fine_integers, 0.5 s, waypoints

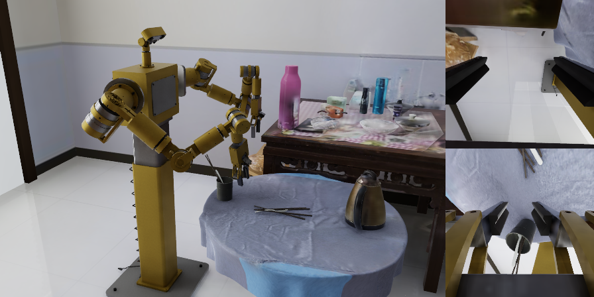R 447 -45 148, 0 39 -92, -29 -88 -38, 38. L 350 492 182, 1 0 -100, 1 -100 0, 91. Camera 945 -1673 920, -32 88 -34, 94 35 0
44655,-4468,14765,-27115,4039,767,3801,35042,49179,18242,31404,190,127,9100

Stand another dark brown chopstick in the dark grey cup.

53356,-6777,11228,-29751,-2815,-5963,3918,35023,49173,18234,31410,176,117,9100
